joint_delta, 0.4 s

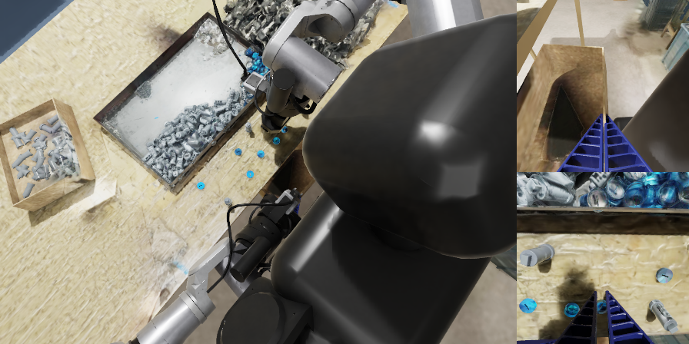R joints -88 -66 74 -136 -84 81 2, 264 -141 13, 14 0 -99, 1 -100 0, 13. L joints 134 155 86 -138 18 14 71, 104 -33 -61, -7 -86 -51, -100 5 6, 4. Camera 128 114 699, 14 -17 -98, -78 -63 0

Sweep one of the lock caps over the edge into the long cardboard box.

R500501500500500500501499 L501542514503491537482496
